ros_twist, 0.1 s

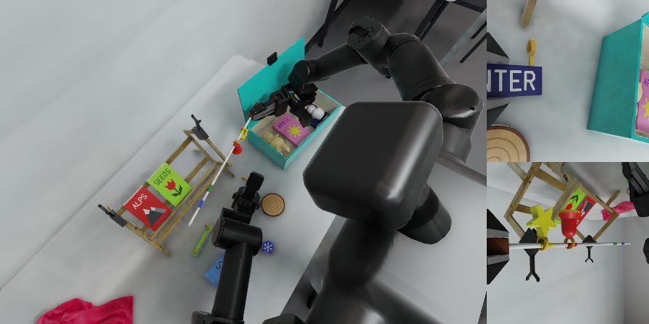R 431 -278 215, 43 90 0, 0 0 100, 18. L 308 -79 50, 23 -61 -75, -97 -21 -13, 36. Camera 135 202 989, 26 -35 -90, -81 -58 0

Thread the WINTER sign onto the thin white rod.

right_twist: {linear: {x: 0.000, y: 0.000, z: 0.000}, angular: {x: 0.00, y: 0.00, z: 0.00}}
right_gripper: {position: 0.000}
left_twist: {linear: {x: 0.028, y: 0.206, z: 0.111}, angular: {x: 0.10, y: -1.05, z: -0.01}}
left_gripper: {position: 0.025}
